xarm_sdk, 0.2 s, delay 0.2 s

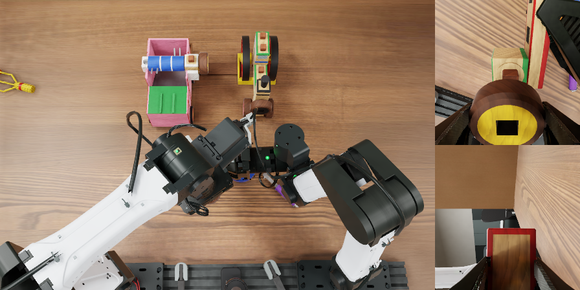R 241 43 128, -1 100 -10, 3 -10 -99, 31. L 168 45 183, 5 -12 -99, 54 -83 12, 51. Camera 20 23 905, 32 0 -95, -2 -100 -1
right.set_servo_cartesian([240.9, 43.5, 127.9, -95.6, -1.8, 0.7])
right.set_gripper_position(287)
left.set_servo_cartesian([168.4, 45.5, 182.7, 172.9, 1.4, 32.8])
left.set_gripper_position(473)

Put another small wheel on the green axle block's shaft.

right.set_servo_cartesian([240.9, 43.3, 127.9, -95.6, -1.8, 0.8])
right.set_gripper_position(0)
left.set_servo_cartesian([180.5, 50.2, 179.7, 173.0, 1.3, 31.7])
left.set_gripper_position(95)
